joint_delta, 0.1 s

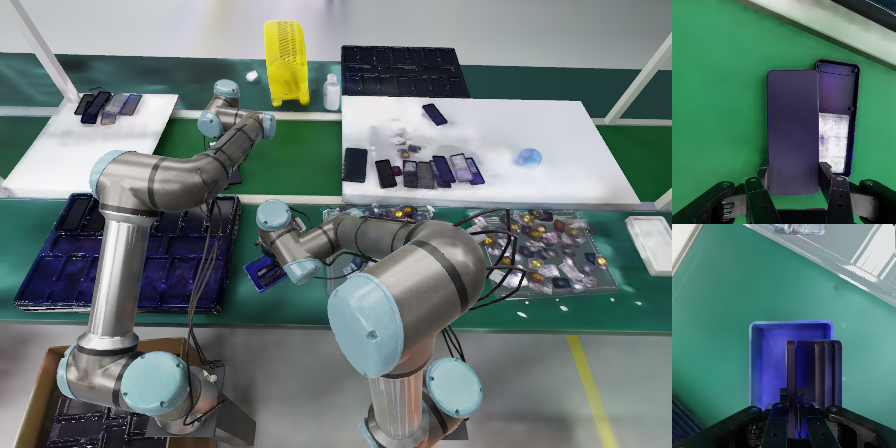R joints 125 -73 119 -146 -90 -92, 371 118 65, 15 11 -98, -79 -59 -19, 9. L joints 80 -35 54 -105 -81 -30, 811 337 16, -6 17 -98, -32 93 18, 52. Camera -161 -42 1039, 57 -2 -82, 1 -100 3

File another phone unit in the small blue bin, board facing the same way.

R501502504494500501515 L500500500499500502483
